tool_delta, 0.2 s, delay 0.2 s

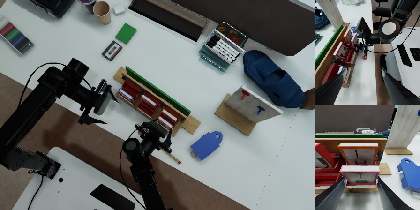R 26 1034 132, 57 32 76, 80 0 -60, 63. L -169 924 164, 71 60 -37, -45 -2 -89, 82. Camera 1126, 0 98 20, 100 0 0

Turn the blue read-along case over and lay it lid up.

R497499501502499500512 L500500500500500500501
